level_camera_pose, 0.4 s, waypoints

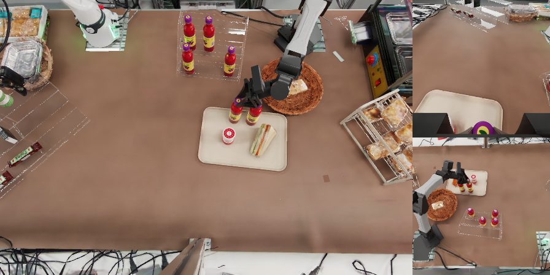R 115 871 450, -90 43 -5, -7 -2 100, 25. Camera 1049, -1 94 33, 100 1 0
R529718363410543495493498600025

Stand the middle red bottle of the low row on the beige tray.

R529717362410542495493499600000
